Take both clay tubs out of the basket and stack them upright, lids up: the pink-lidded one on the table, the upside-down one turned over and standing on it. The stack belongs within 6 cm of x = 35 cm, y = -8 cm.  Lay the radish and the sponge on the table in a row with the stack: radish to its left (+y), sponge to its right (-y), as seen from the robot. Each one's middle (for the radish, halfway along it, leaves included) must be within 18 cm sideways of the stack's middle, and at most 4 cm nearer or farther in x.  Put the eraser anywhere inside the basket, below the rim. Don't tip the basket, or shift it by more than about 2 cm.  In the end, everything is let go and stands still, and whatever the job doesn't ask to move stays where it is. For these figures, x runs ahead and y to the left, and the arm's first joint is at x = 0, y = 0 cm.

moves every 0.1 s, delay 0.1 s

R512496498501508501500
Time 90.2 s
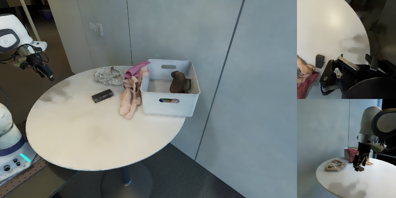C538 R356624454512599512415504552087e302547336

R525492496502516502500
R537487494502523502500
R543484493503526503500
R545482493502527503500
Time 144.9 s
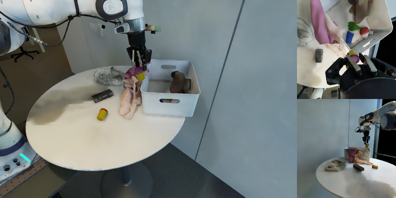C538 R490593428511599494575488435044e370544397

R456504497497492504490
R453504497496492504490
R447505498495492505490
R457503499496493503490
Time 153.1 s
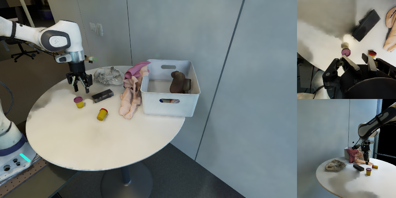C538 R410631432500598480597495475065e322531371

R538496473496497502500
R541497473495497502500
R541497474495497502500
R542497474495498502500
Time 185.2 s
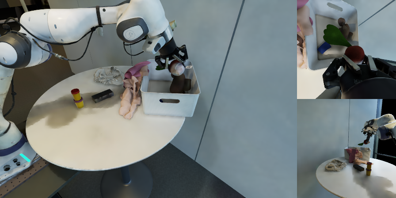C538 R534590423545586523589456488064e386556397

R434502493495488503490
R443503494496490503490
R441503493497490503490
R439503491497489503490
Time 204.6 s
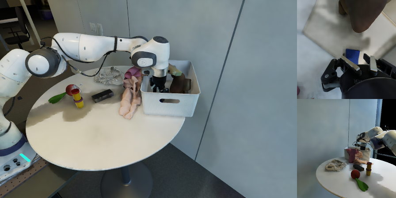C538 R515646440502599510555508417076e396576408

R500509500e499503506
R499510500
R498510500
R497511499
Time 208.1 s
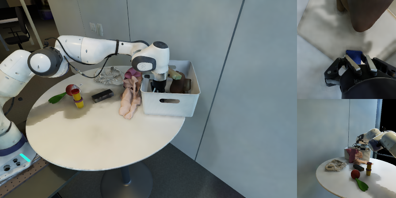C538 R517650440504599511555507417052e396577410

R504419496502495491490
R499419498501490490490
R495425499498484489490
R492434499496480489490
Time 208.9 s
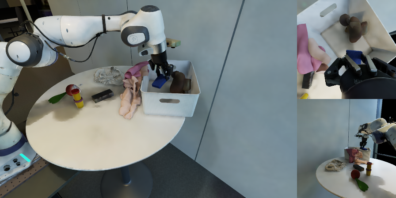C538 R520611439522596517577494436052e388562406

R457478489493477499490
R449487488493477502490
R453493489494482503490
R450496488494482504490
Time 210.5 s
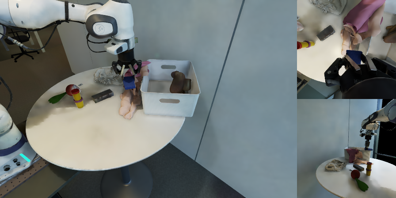C538 R473609429501600508599498510052e358537391

R453499480496482503490
R458499481496484502490
R457500480497483501490
R457502478497482501490
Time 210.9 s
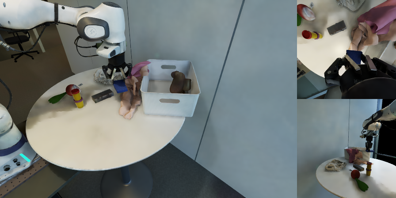C538 R461612426495600505596503529051e351534383

R462501479498484500490
R463503479499483500490
R464505478499483499490
R469505479499484498490
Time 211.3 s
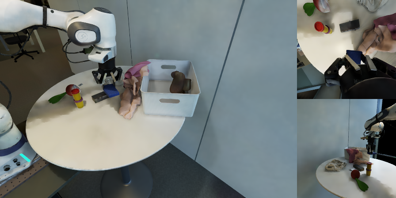C538 R448617422490599503588507547051e345532375

R468507478499484498490
R467508478500483498490
R471506479500484497490
R472509480500485497490
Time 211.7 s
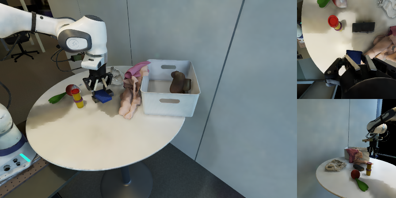C538 R436623417487599500577510563051e339532366

R473513481500486497490
R478512483500488497490
R484519487499492496490
R490524491499496496490
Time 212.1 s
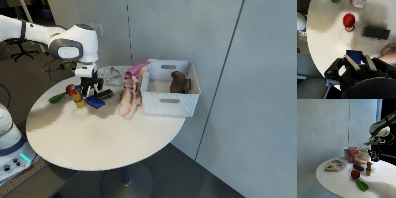C538 R426630414486599499566510574051e334533358

R493530494499498496490
R500520494499500496490
R505518493498501496490
R510516492498502496490
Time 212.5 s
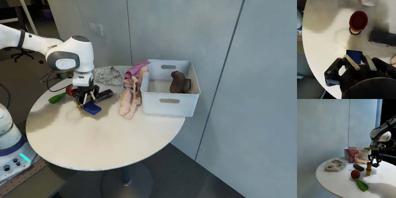C538 R419641415486599500563509577051e333533356

R513516492498503496490
R516515491498503496490
R518513490497503496490
R519510490497503496490e506497514
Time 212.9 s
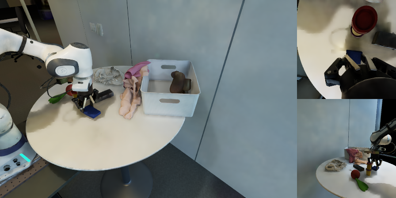C538 R417648416487599501562508578051e333533357

R519506490497503497490
R520501489497503497490
R520500490497503497490
R520500491498503497490
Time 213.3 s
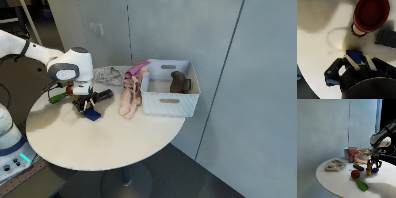C538 R417652415487599500562508578051e335533359

R519501491498503497490
R519502491498503497490
R519500491498503498490
R519498491498503498490
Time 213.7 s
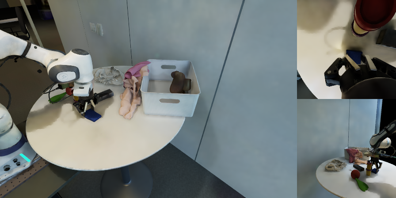C538 R417654415488599500562508578051e335532360

R519496491498503498490
R519496491498503498490
R519496491498503498490
R519496491498503498490
R519496491498503498490
R517496491498503498490
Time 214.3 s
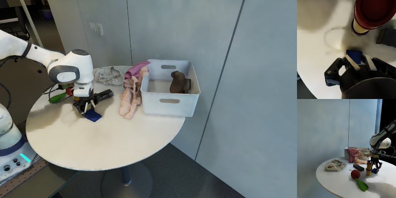C538 R418654415488599500563507577051e335532360

R514496494498502499490
R509497497
R506497499
R504496499
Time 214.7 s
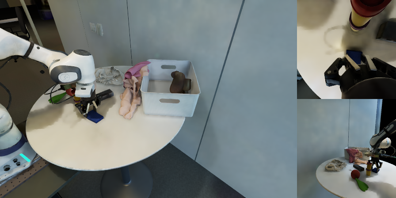C538 R421654413489599499564508576051e336532362

R503496500
R503496500
R503496500
R503496500
R503496500
R503496500
R502496500
R501497499
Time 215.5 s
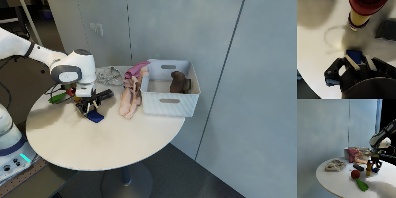C538 R422654413489599499565508576051e336532362

R500498499
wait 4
R499499499
R499499499499500500523
R499499499499500500523
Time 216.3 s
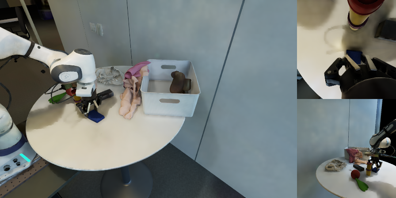C538 R422653413490599499565507576051e336532362

R499499499499500500523
R499499499499500500516
R499499499499500500507
R499499499
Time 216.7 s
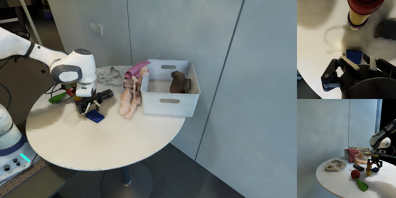C538 R422653413490599499565507576074e336532362

R498499499
hold
hold
hold
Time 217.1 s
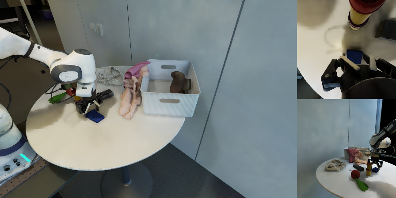C538 R422653413490599498564508576074e336532362

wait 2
R501476499
R504453498500500500500
R505439502501494500500
R503434506503488499500
R500440511504480499500
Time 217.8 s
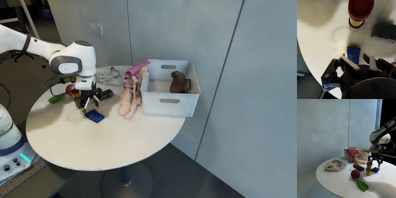C538 R424642412489599496562510577074e334532359

R498446514504475500500
R498453518503472500500
R499457520502471500500
R502466526502471501500
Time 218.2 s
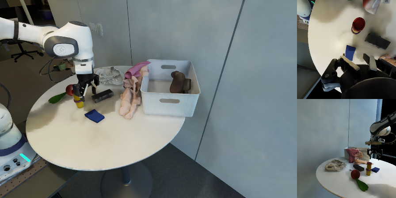C538 R424626416490599497544507589074e332533355

R504472531502471501500
R507482538502470501500
R510491544502470502500
R513498549501471502500
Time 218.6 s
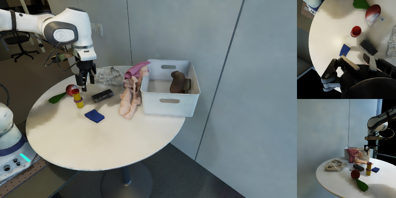C538 R424616424492600496517505598074e334533356

R515503552501471503500
R513504539501479503500
R514505540502480503500
R515504543502478503500
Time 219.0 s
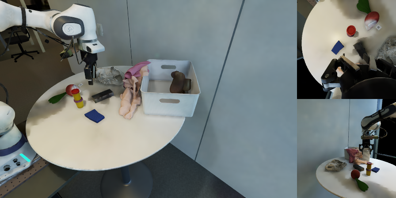C538 R427616436493600494492506600074e340532365

R513502535503482503500
R513506537503480502500
R513510538503478502500
R512520534503475502505
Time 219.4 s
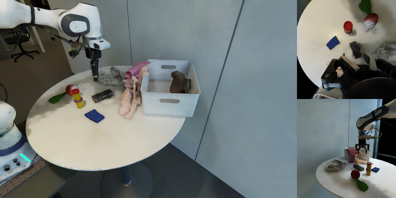C538 R429616445492599493473505596074e343532374

R511527529503475502505
R511527522503480502505
R509526515503484501500
R508523512504487501500
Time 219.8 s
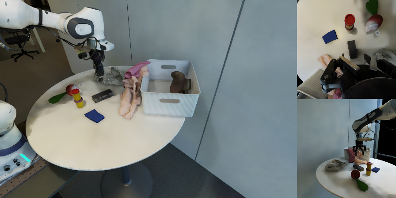C538 R430622451492599491453504588079e345532381

R506520510504488501500
R504519509505490501500
R503518508505491501500
R502518508505492500500
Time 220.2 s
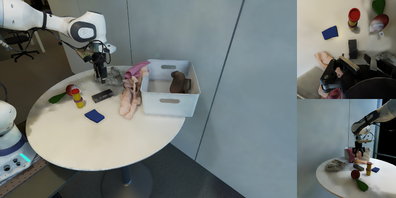C538 R431626452492599490444504583080e346532384

R502518508505493500500
R501518508504493500500
R501516507504494501500
R501513507504496501500
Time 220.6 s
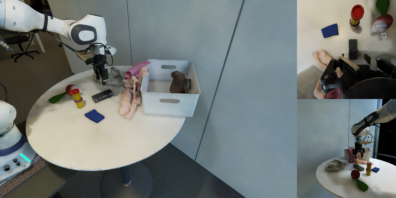C538 R431628452492599490440503580080e347533385

R502511508504497500500
R502509508504498500500
R502508508505498500500
R502508507504498500500
R502508507504498500500
R501508507504498500500
R501508507504498500500
R501508507504498500500
R501508507504498500500
R502508507504498500500
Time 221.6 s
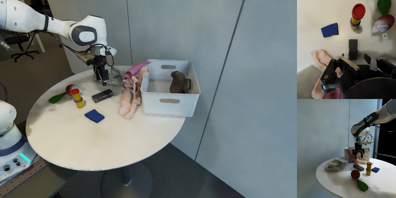C538 R432629452492599490439503579080e347533385

R501507506504498500500
R501505504
R500504503
R500503503
